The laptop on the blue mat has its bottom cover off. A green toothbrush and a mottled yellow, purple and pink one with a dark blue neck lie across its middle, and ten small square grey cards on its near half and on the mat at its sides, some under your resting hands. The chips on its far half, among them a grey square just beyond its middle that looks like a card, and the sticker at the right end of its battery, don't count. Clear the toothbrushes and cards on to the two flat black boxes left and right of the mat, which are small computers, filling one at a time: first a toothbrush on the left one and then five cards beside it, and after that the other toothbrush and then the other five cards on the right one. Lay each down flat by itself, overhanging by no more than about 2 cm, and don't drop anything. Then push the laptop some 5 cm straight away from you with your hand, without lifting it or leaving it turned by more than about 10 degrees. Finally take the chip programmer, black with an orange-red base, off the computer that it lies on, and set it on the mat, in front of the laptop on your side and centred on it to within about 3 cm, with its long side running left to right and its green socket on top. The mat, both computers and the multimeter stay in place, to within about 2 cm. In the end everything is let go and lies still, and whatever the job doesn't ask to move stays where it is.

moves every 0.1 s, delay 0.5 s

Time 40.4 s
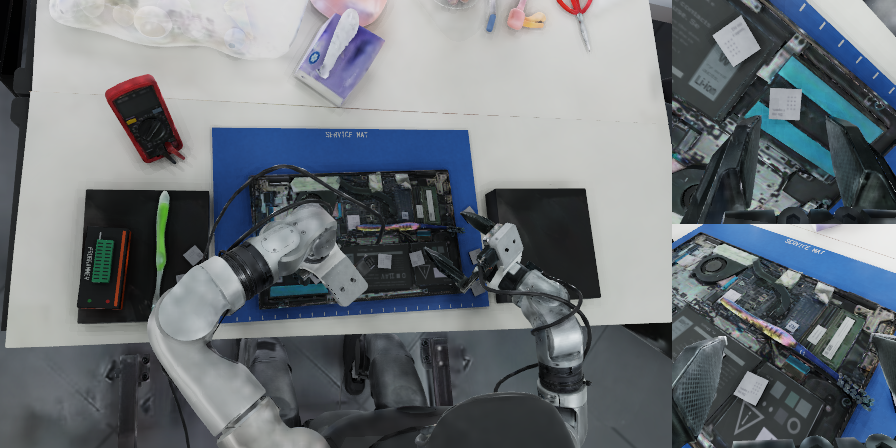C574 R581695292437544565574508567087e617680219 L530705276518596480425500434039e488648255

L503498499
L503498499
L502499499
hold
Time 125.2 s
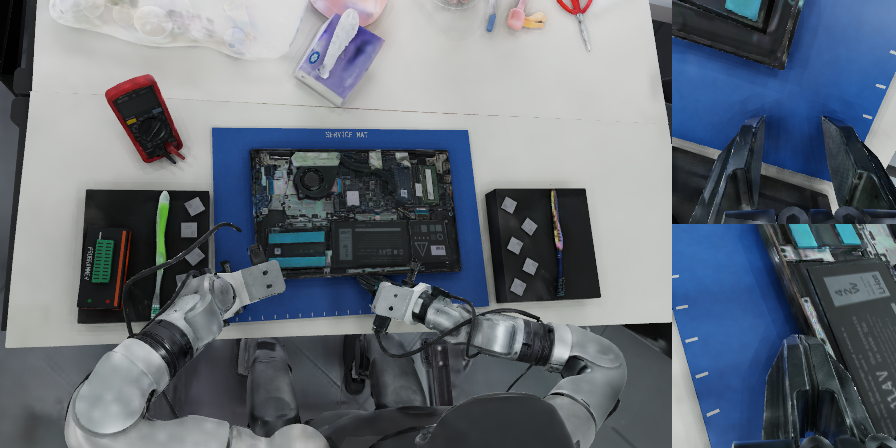C574 R551713275434561543529467590000e621665241 L501715268527595516533506406034e471639233

R509487529510507499500 L495511485494500503500
R509487527510507499500 L495511484493499503500
R509487527510507499500 L495511483493499503500
R509487527510507499500 L495511484493499503500
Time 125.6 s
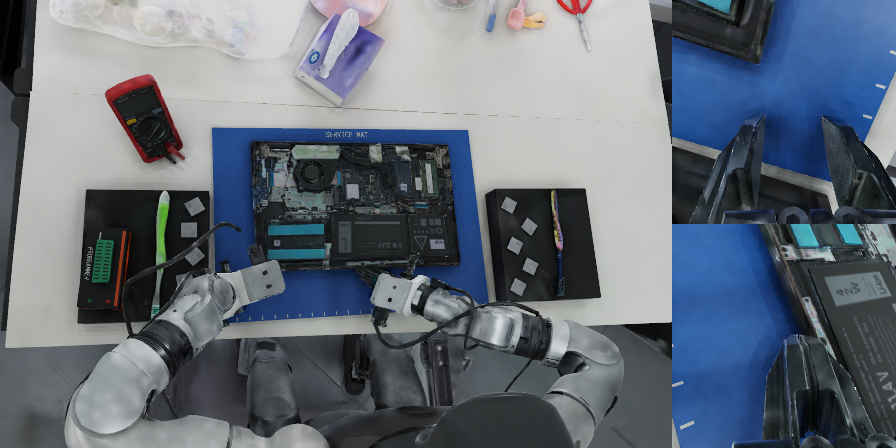C574 R550713278433561543529468590000e620665243 L501715268528595516533506406034e471639233

R509487527510507499500 L495511484493500503500
R509487527510506499500 L494511484493500503500
R509487527510507499500 L495511484494500503500
R509487527510507499500 L495511484494499502500
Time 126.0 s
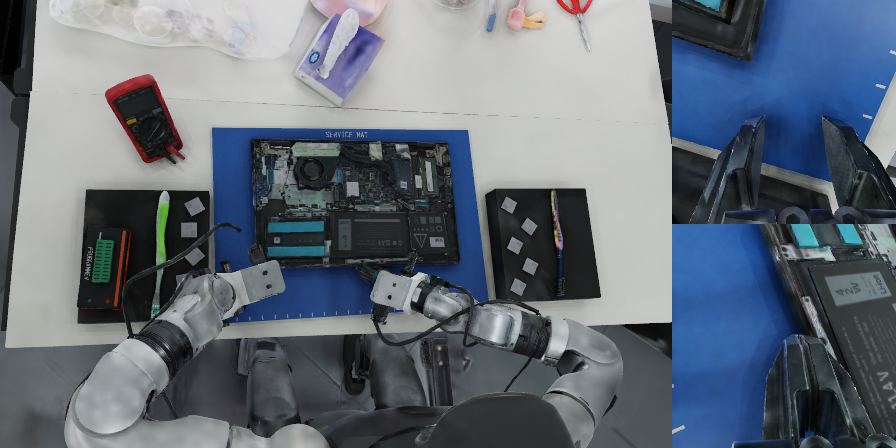C574 R550713279433561543529468590000e620665243 L501715268527595516533506406034e471639233

R507490516510507498500 L497505491494499502500
R504492505510506498500 L500497498493499502500
R503490499508506498500 L499484498494500502500
R500489493504504498500 L501469500497500501500
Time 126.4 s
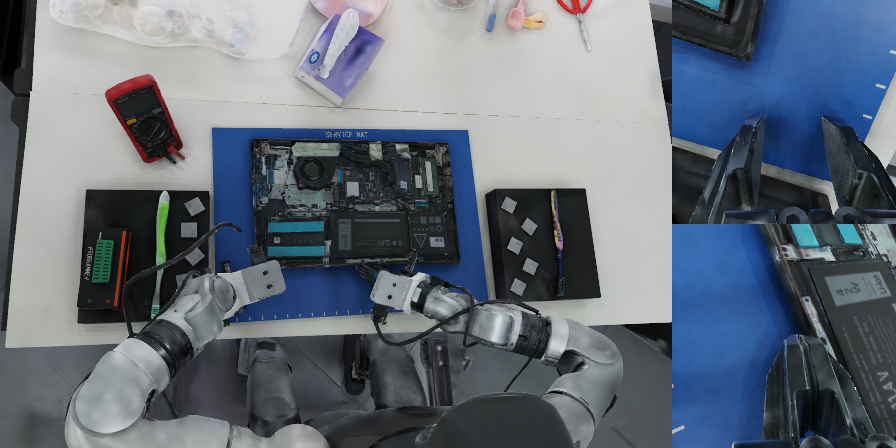C574 R550713279433561543529468590000e620665243 L501715268527595516533506406034e471639233

R498492490 L502469500
R501479494496502498500 L500469498499497499500
R505463501493502497500 L496466497499492499500
R518463502490503495500 L488470500500488498540
R529473500488503495500 L483481500500486498540
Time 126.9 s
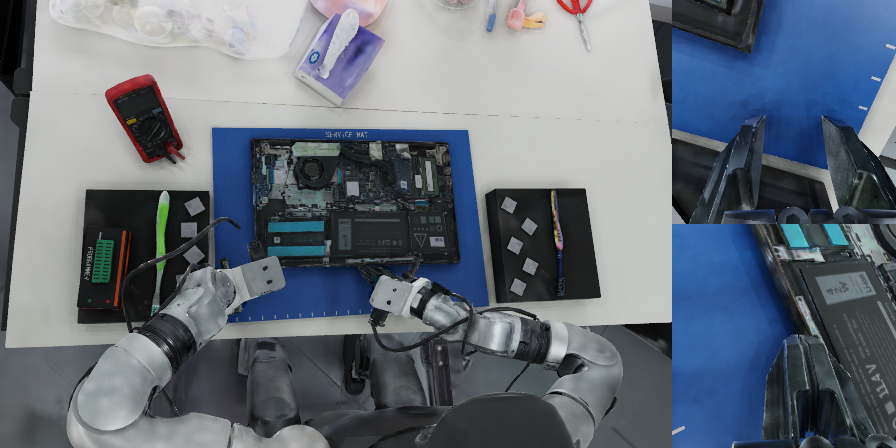C574 R551711279437558551533461586000e620665242 L500711268524596511534502406034e472638234

R526485499491503497500 L485491501500489498531
R527487502491502498500 L485496503501489499512
R530488503490502498500 L485498503502489499500
R539487506489504496500 L481499503502486498500
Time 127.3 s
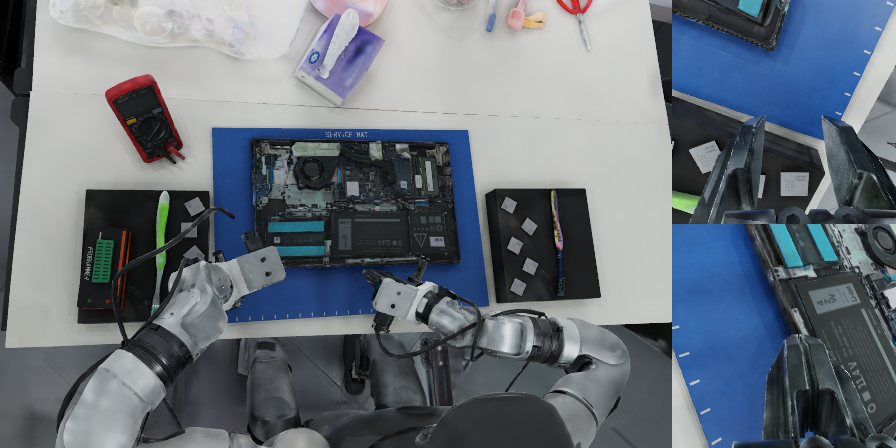C574 R552703277440563549533464587000e621661243 L499699269524596514540503409041e471633229

R524490506493503498500 L487500502501491499500
R526490506494503498500 L486501502501490499500
R531490506492503497500 L484502502501489499500
R539488508491504496500 L482502502501486498500
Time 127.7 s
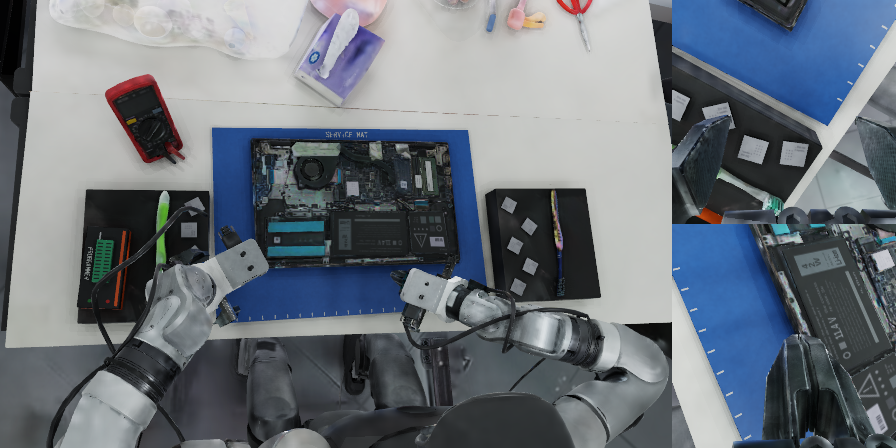C574 R563699275446573541534475591000e626651240 L493695269524596517553502415078e471631224

R539488509492503496500 L480501503501484498500
R542489508492504496500 L477501503502482498500
R533490509495503496500 L481501502501486499500
R530491508496503497500 L481501502501485499500
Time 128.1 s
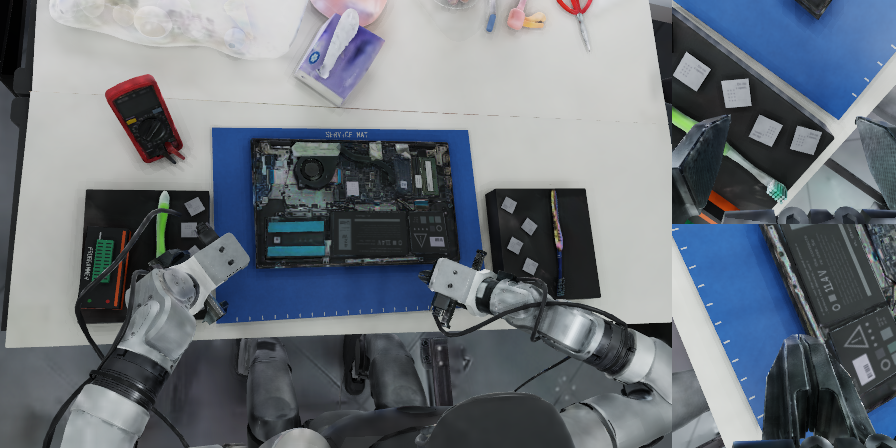C574 R574697274450581532535485593000e629643235 L488695270522595522564503423078e471630222

R532491507496503497500 L477501503501482498500
R532491508497503497500 L472501502502478498500
R528492508498503497500 L470501503502478498500
R518494508500502498500 L470501504502478498500
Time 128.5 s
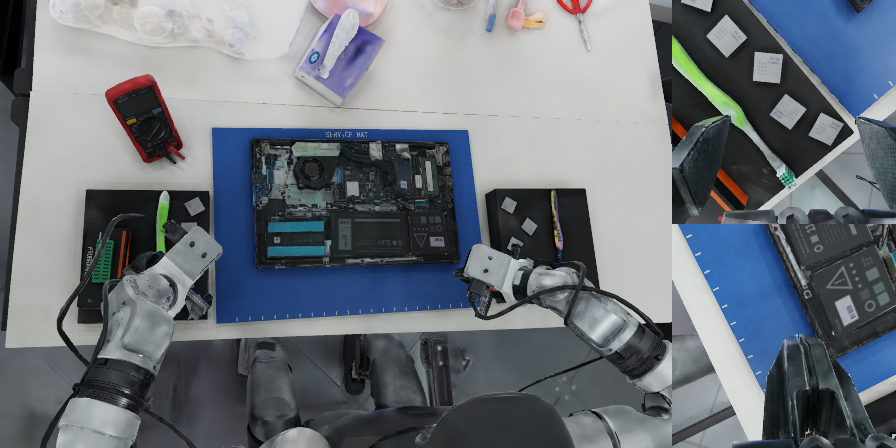C574 R587694275456587522537495593000e630637230 L481695271519594529577503437078e471630220

R512495507502502499500 L469501504502478498500
R507495507503502499500 L479501502501485499500
R505496506503502499500 L481502502501488499500
R505497506502502499500 L482502502501489499500
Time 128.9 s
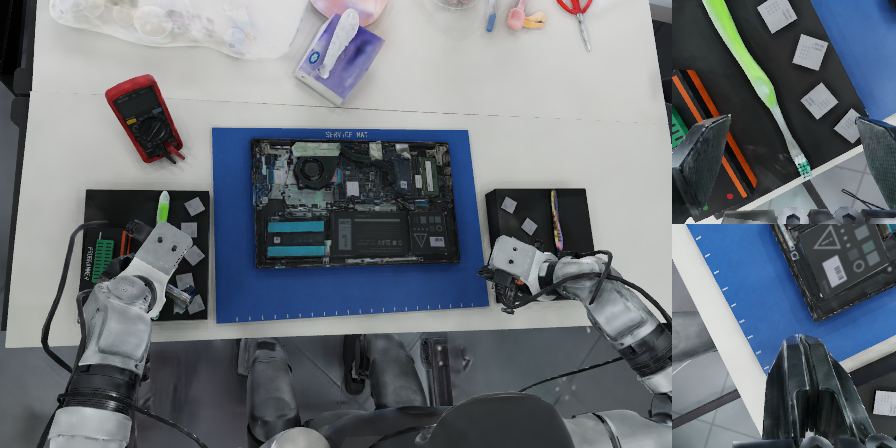C574 R595692275458589516538501593000e630635228 L474695272515593535589503455078e471629218

R505496506502502499500 L480502502501489499500
R504497506 L486501501500492499500
R502497504 L488502500500494500500
R501498503 L490502500500495500500
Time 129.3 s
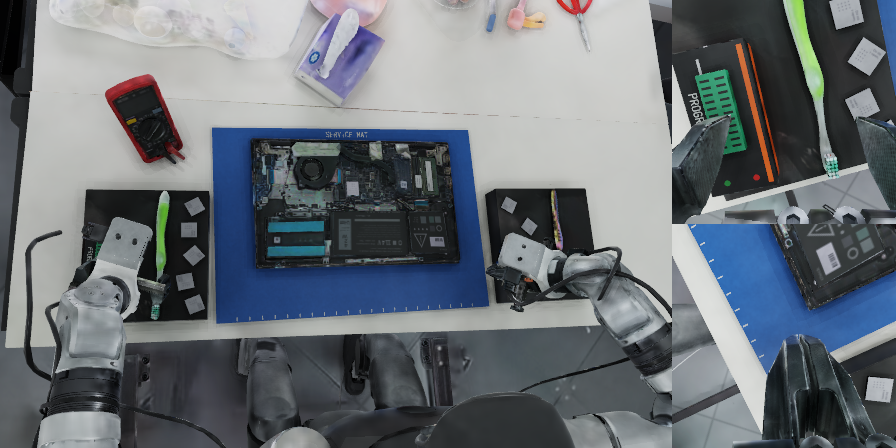C574 R598692275459590515538501593000e630635228 L465694273508591540597502475078e471629218

R500498502 L490502500499495500500
L490502500500495500500
L491502499499496500500
L492502499500497500500
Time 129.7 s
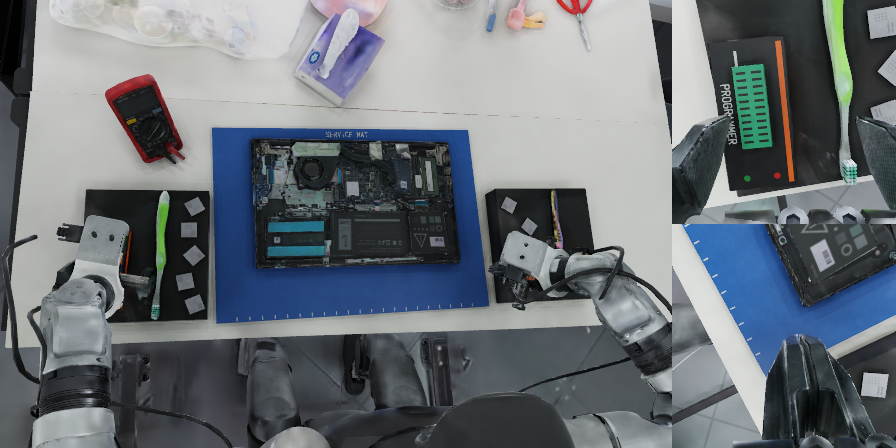C574 R599692276460590517539500592000e630635228 L460694274505591542599501486078e470630219

L491501500500497500500
L494502499
L496502499
L498502498
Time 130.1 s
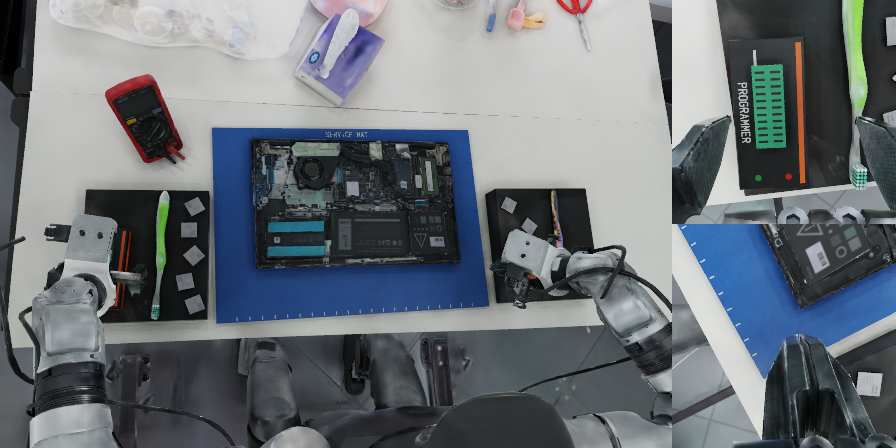C574 R599691277460590518539499592000e630635228 L457694274503590543600501492078e470630220

L498502498
L499502498
L499502498
L499502499
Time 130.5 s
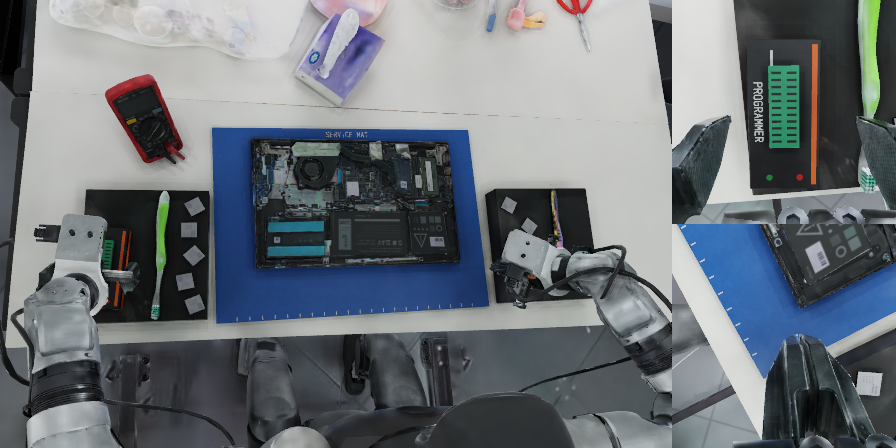C574 R599691277460590518539499592000e630635228 L455694275501590543600501495078e470630220

hold
hold
hold
hold
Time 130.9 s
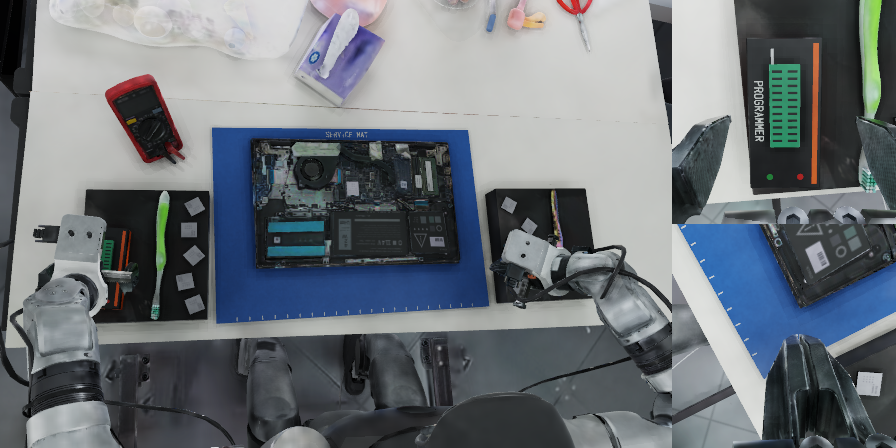C574 R599691277460590518539499592000e630635228 L455694274501590543600501495078e470630220

L499507499499499500500
L498513498
L498513498
L498511500
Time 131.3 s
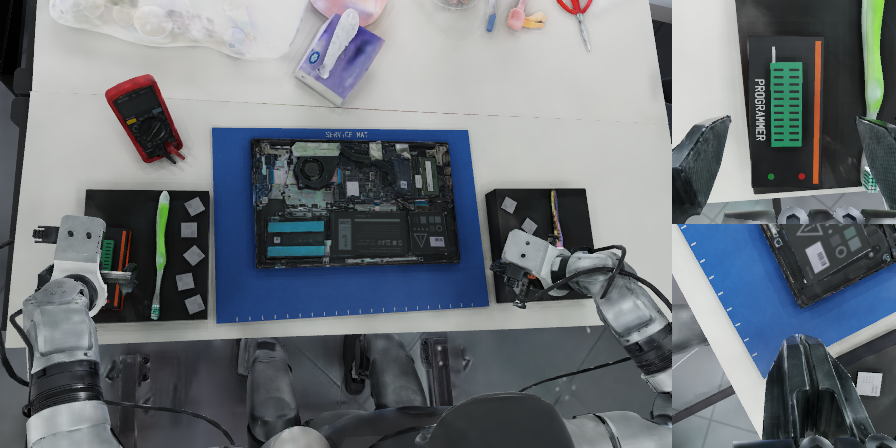C574 R599691277460590518539499592000e630635228 L455695274501590543600501495078e470631221

L498509501501498500500
L499509501
L499508500
L499506500
L499506500
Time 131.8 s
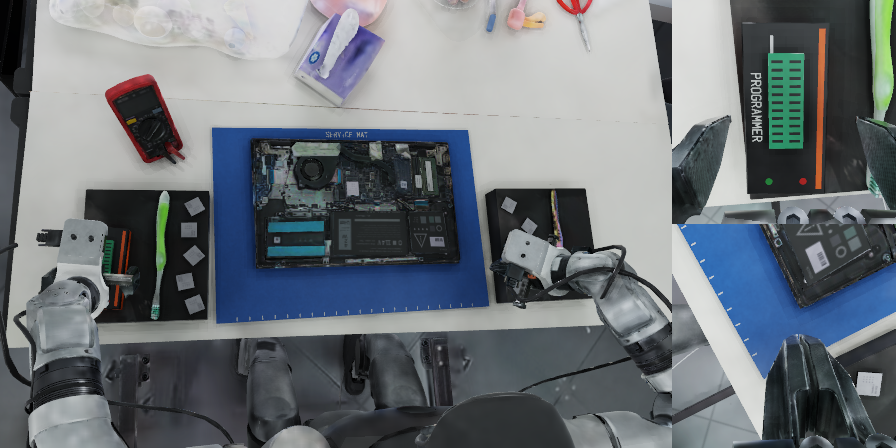C574 R599691277460590518539499592000e630635228 L455699274501591542600501495078e470631222

L499506500
L499505500
L498502500500499500460
L498501500500499500460
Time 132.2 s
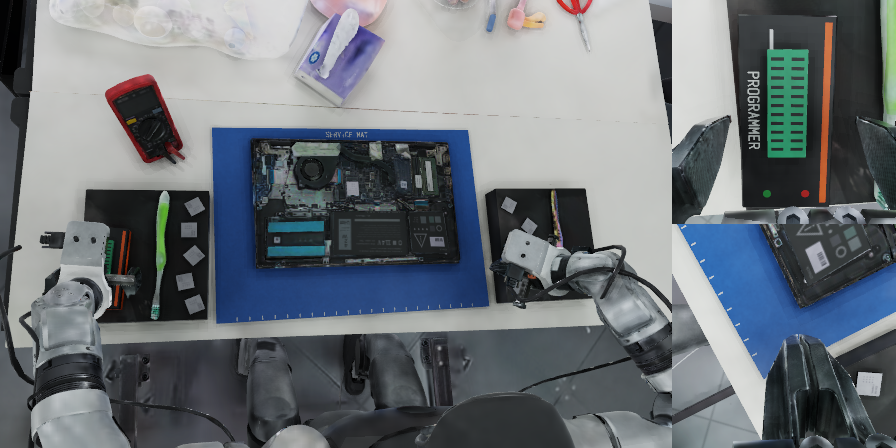C574 R599691277460590518539499592000e630635228 L455702274501591542600500496078e470632223

L499500499500500500460
L500501499500500500460
L500501499500500500460
L500501499500500500460
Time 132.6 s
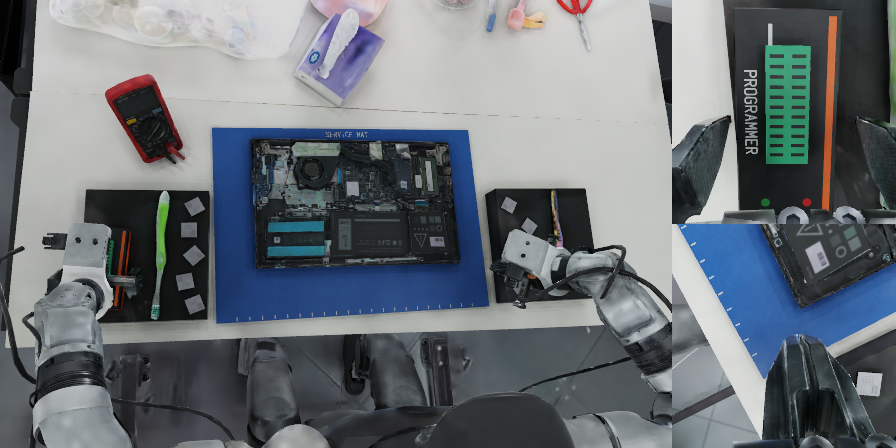C574 R599691277460590518539499592000e630635228 L455704274501591542600500496071e470633223

hold
hold
hold
hold
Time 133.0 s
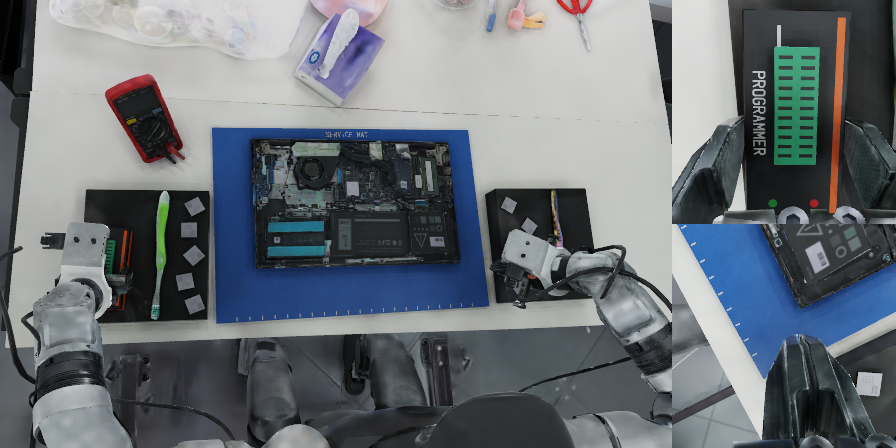C574 R599691277460590518539499592000e630635228 L454704274500591542600501497056e470633223

L501490499
L502479499
L512472498500503500490
L521471500501508501490
L534483498500512501490
L539493498500515501490
L538498499501515501490
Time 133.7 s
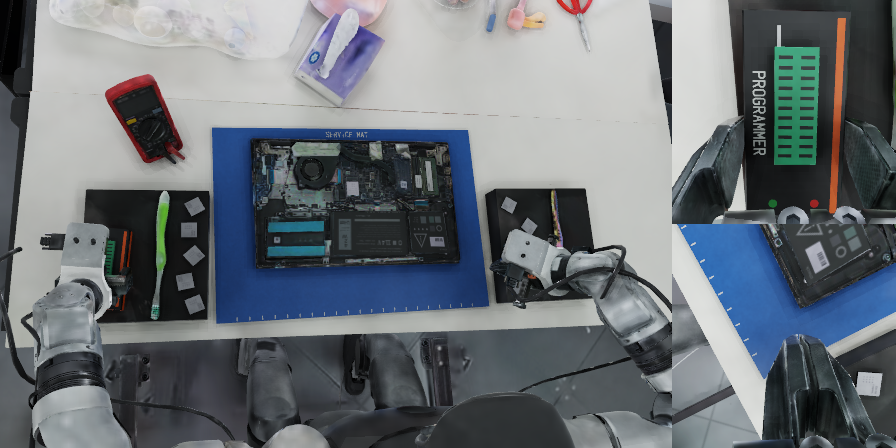C574 R599691277460590518539499592000e630635228 L454702273501591542600500497056e470633223

L538498500502516501490
L540498500503517501490
L534497501503515500490
L534497501503516500490
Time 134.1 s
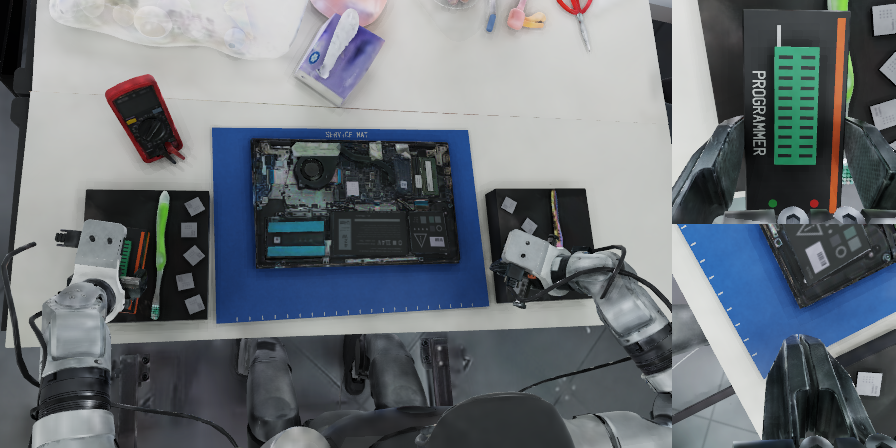C574 R599691277460590518539499592000e630635228 L462695272505591541599499488056e471630218

L536497501503518501490
L531497502503516501490
L533498502502517501490
L535498501502519501490
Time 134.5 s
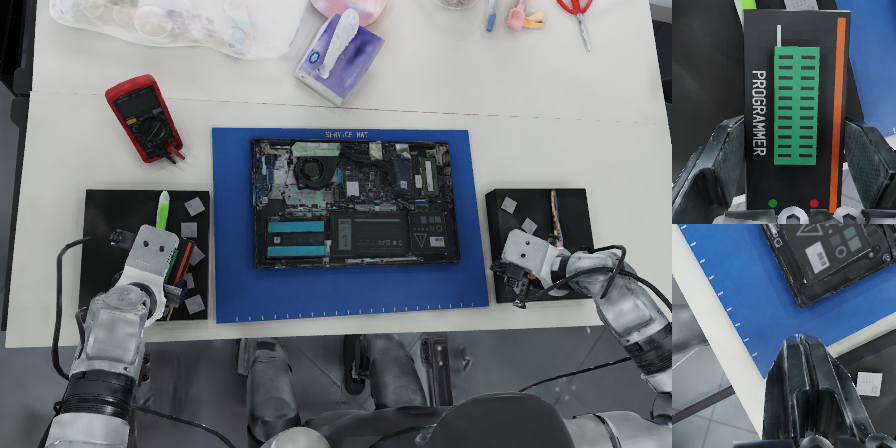C574 R599691277460590518539499592000e630635228 L476697271513591538595499470056e471629217

L529498501502515500490
L529498500502516500490
L534498500503518501490
L528498501503515501490
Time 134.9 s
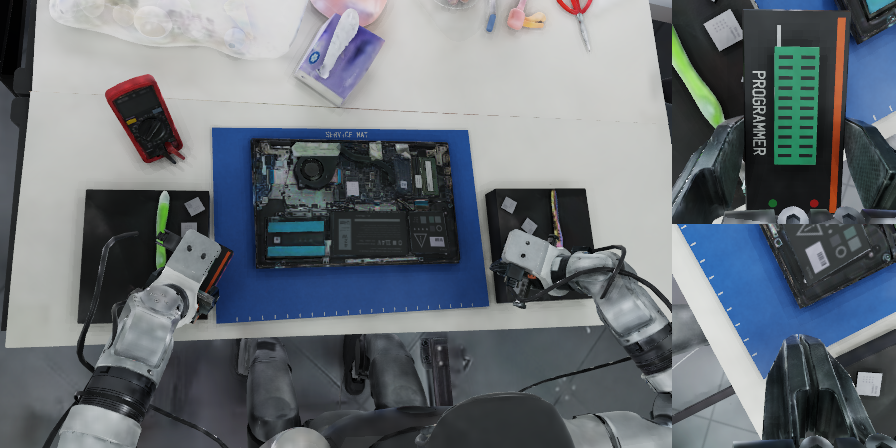C574 R599691277460590518539499592000e630635228 L487697270520591536589499454056e471629219

L529498500502516501490
L532498501502518501490
L527497501502515500490
L528498500502515500490
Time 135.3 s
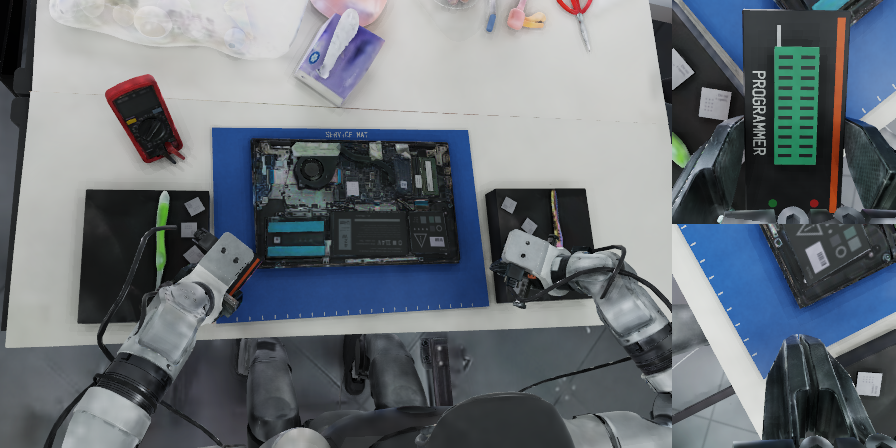C574 R599691277460590518539499592000e630635228 L497698270527591532579498438056e470631222

L532499500503517501490
L528498501503514500490
L528498500503515500490
L532498500503517500490
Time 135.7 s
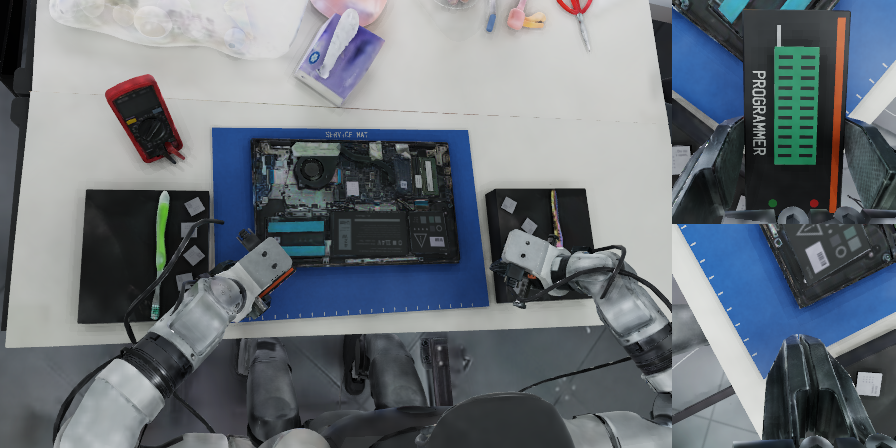C574 R599691277460590518539499592000e630635228 L508698269533591526565498424056e471632228

L530497501503515500490e510511522
L529497501503514500490e512511522
L533497502503515500490
L533496503504515500490
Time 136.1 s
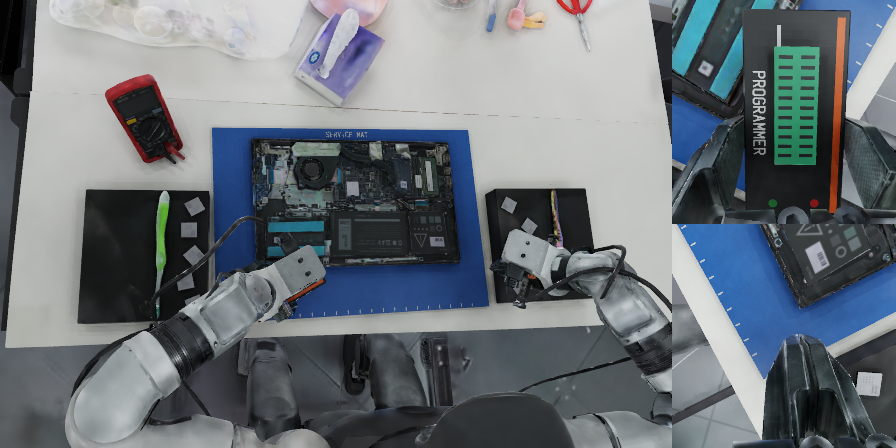C574 R599691277460590518539499592000e630635228 L517699268537591519551498414056e473635236

L533497503504513500490
L534498502503513500490
L535497501503514499490
L531503501503512500490
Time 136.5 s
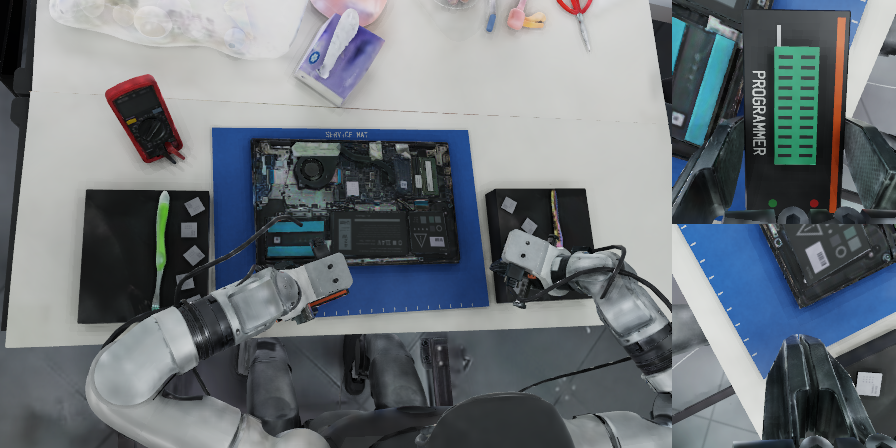C574 R599691277460590518539499592000e630635228 L528700267540591511534497406056e476638243

L527508503503510501490
L521506503503508500490
L513508504503505500490
L507510505503503499490
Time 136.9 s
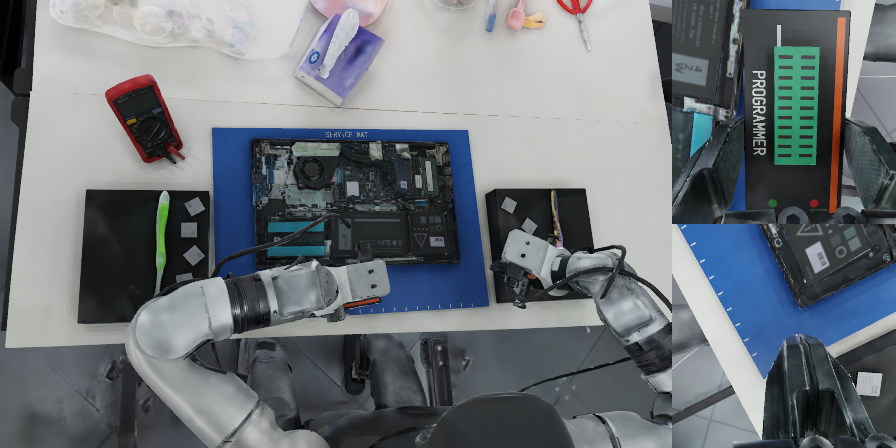C574 R599691277460590518539499592000e630635228 L540701267542590505517498401056e484641253

L508512502502503498490
L506508503503502499490
L506505503503502499490
L505504502503502499490
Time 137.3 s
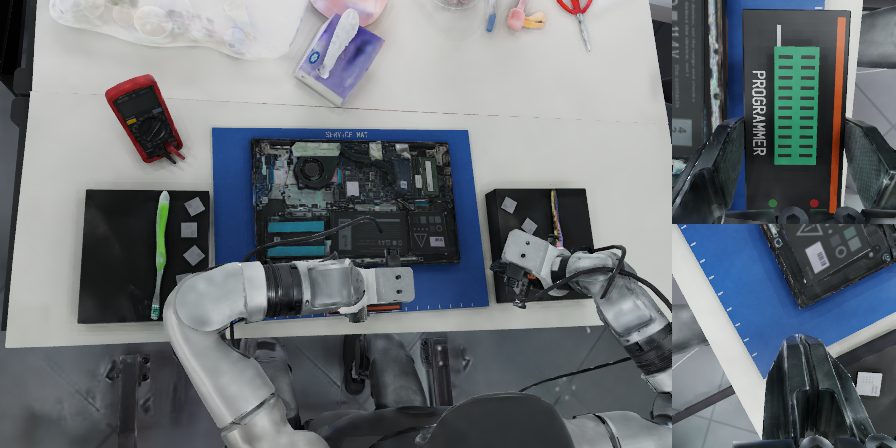C574 R599691277460590518539499592000e630635228 L548704267542591501507498400056e492645258

L504504503502501499490
L505504502502502498490
L505502503502502498490
L504501502503502498490
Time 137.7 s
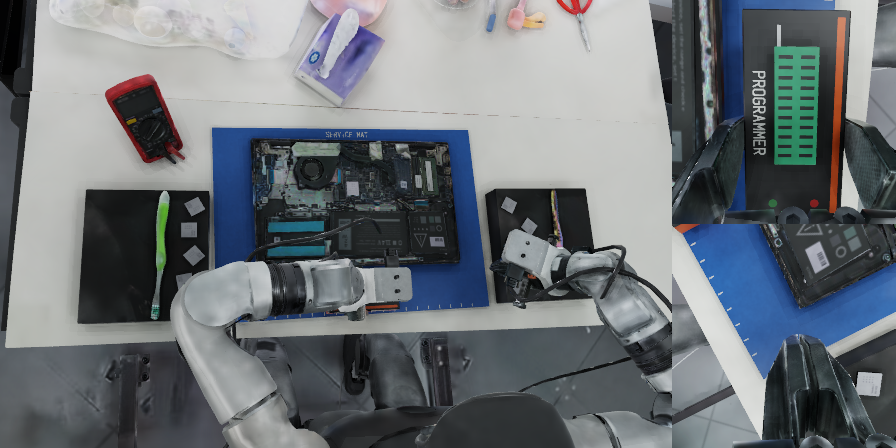C574 R599691277460590518539499592000e630635228 L549709267542591500505498400056e493648259

L504501501502502499490
L503501501502502499514
L503500500501502500509
L502500499501502500508
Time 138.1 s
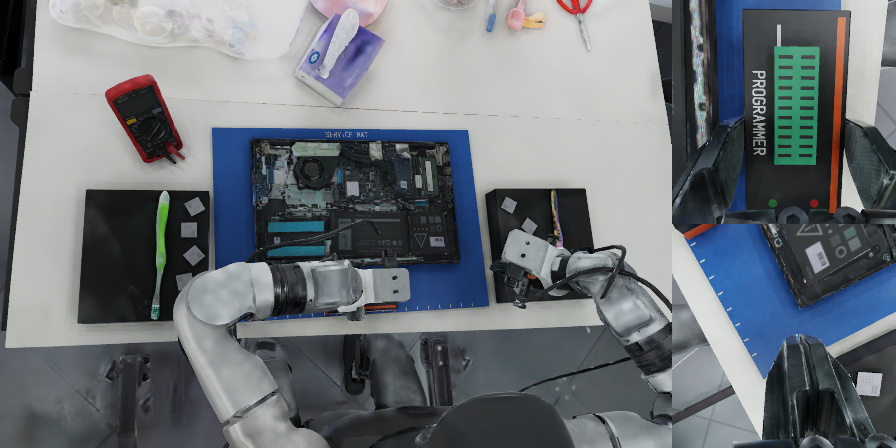C574 R599691277460590518539499592000e630635228 L549712267542591501506498400056e494649259

L503497500
L502497501
L502497501
L502497501
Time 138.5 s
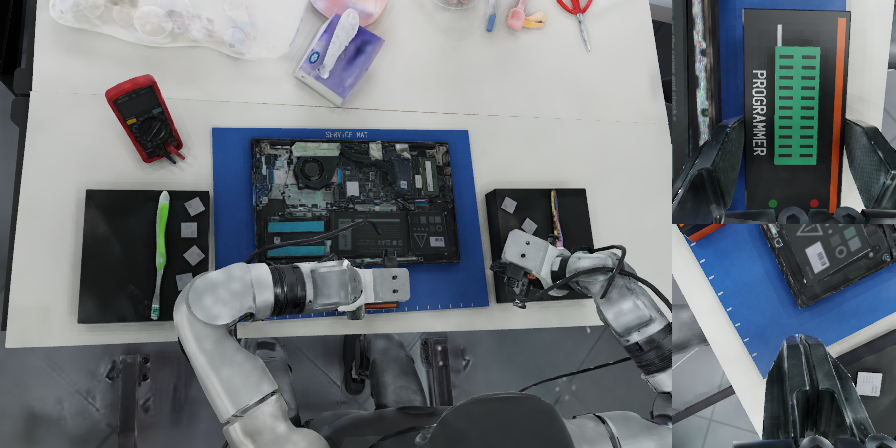C574 R599691277460590518539499592000e630635228 L550713268543590502505499400061e494650259

L502497501
L501498500
hold
hold
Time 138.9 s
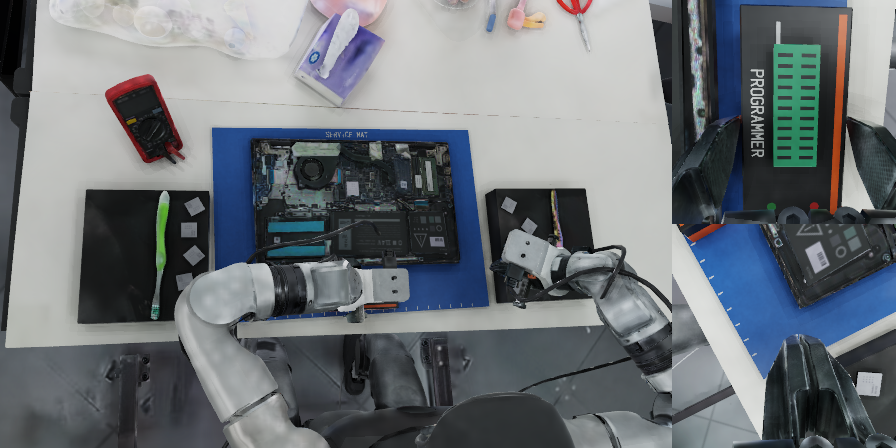C574 R599691277460590518539499592000e630635228 L550713268542591502505499400065e494650259

hold
hold
L500490501
L500481501
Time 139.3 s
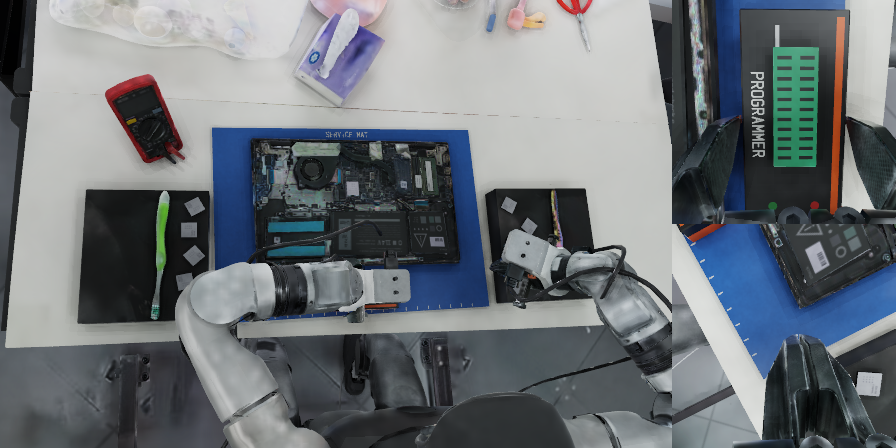C574 R599691277460590518539499592000e630635228 L550713268542591502504500400065e494650259

L498469499
L496462496
L488459496
L483461494
L479465495
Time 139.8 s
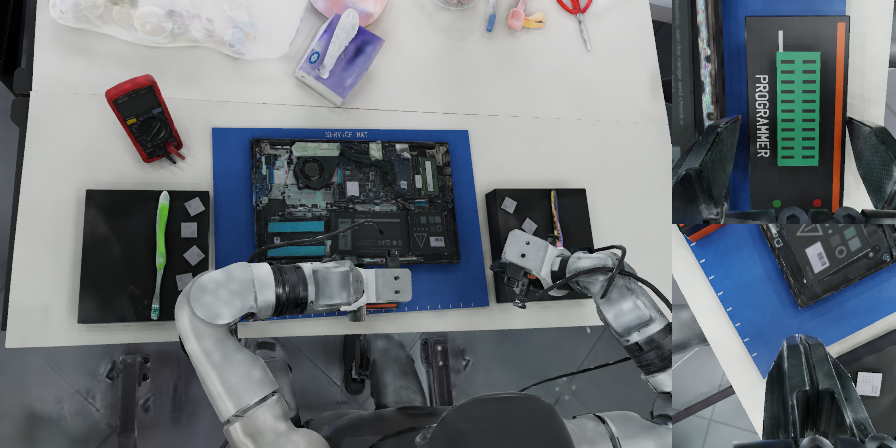C574 R599691277460590518539499592000e630635228 L551711269543590503503502400065e494648259

L480469495
L482474496
L484477496
L488482497
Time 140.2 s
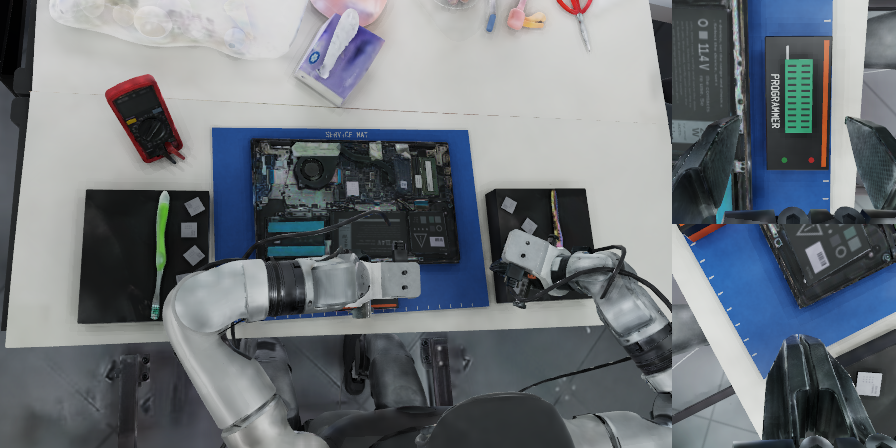C574 R599691277460590518539499592000e630635228 L548697269543590505504503400065e491640258

L490486498
L494493500
L497498501
hold
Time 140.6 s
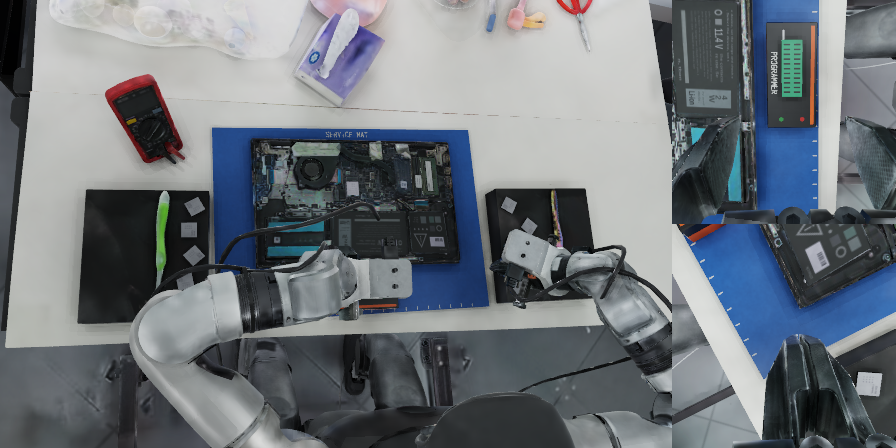C574 R599691277460590518539499592000e630635228 L541686268543590503503502400065e485632252

hold
hold
hold
hold
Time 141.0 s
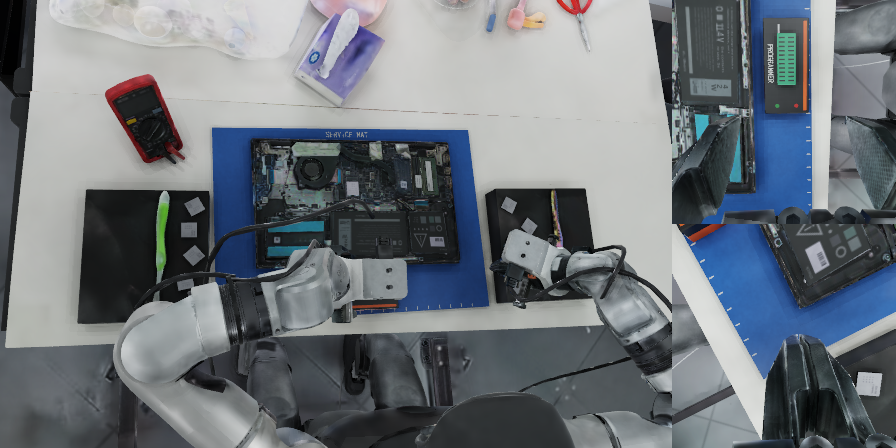C574 R599691277460590518539499592000e630635228 L539681267543590502503501400065e483630249

hold
hold
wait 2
R500500500500500500540
R500500500500500500540
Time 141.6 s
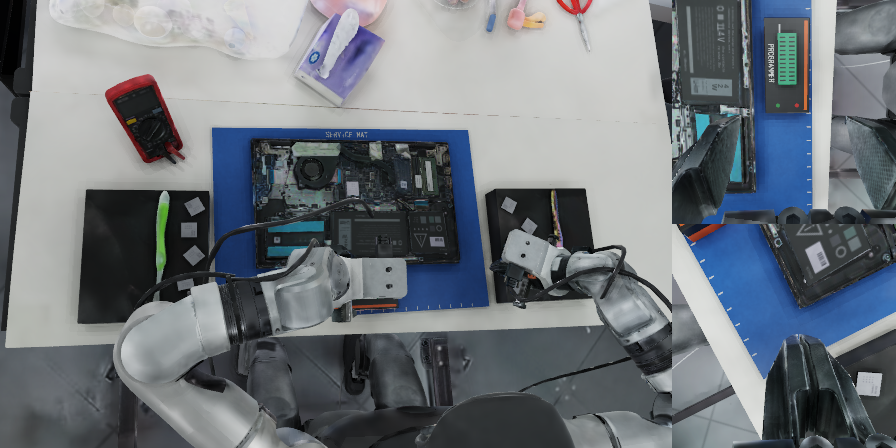C574 R599691277460590518539499592000e630635228 L538681267543590502503501400065e483630249

R500500500500500500540
R500500500500500500540
R500500500500500500540
R500500500500500500528
R500500500500500500511
hold
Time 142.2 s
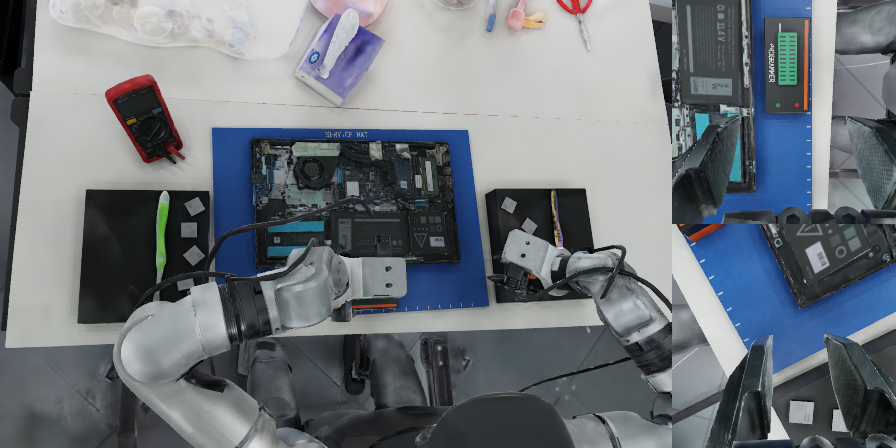C574 R599691277460590518539499592037e630635228 L538681267543590502504501400065e483630249

hold
hold
hold
hold
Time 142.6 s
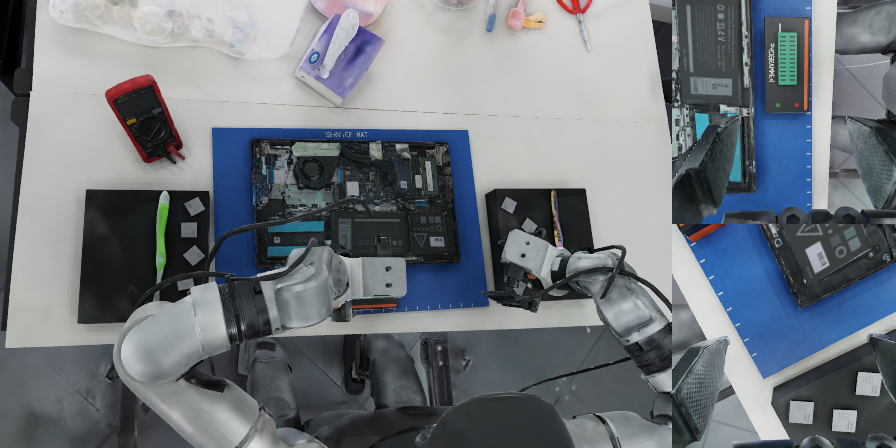C574 R599691277460590518539499592084e630635228 L538681267543590502504500400065e483630249

hold
hold
hold
hold
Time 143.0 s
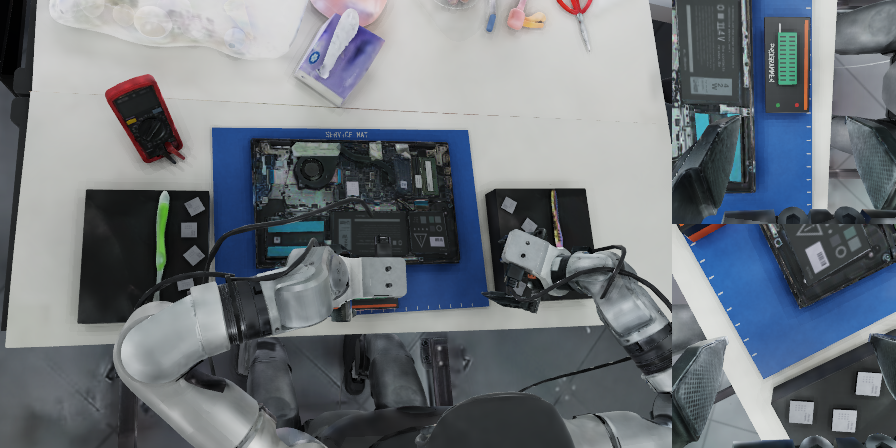C574 R599691277460590518539499592085e630635228 L538682267543590502504500400065e483630249

hold
hold
hold
hold
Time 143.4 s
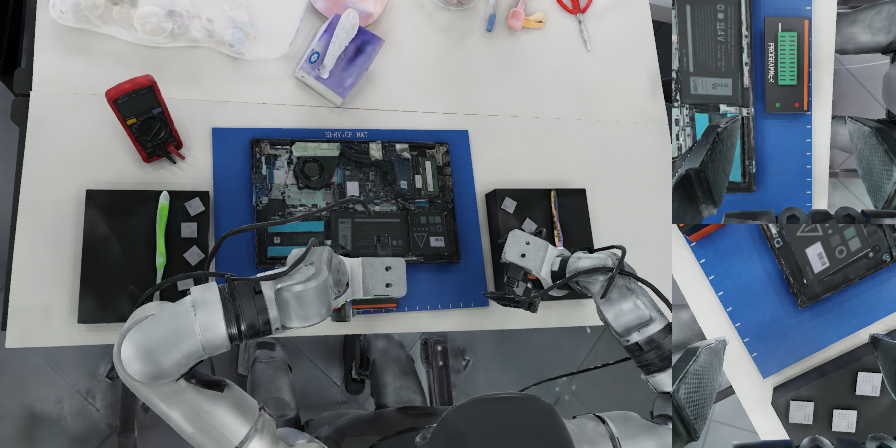C574 R599691277460590518539499592085e630635228 L538682267543590502504500400065e483630249

hold
hold
hold
hold
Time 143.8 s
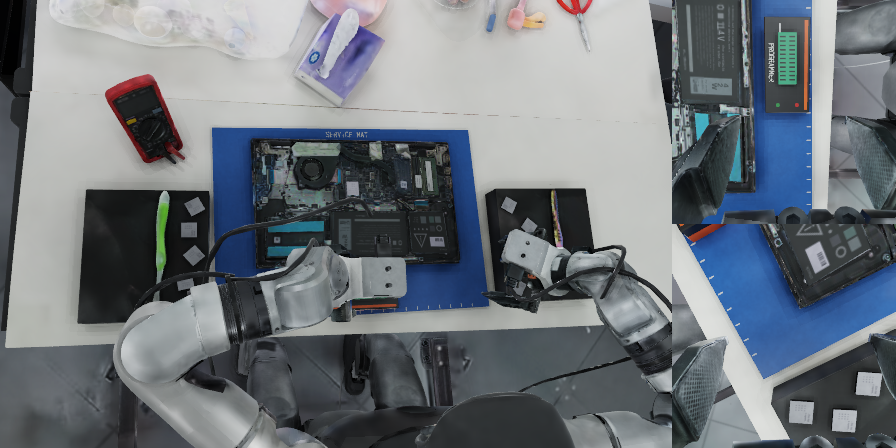C574 R599691277460590518539499592085e630635228 L538682267543590502504500400065e483630249

done
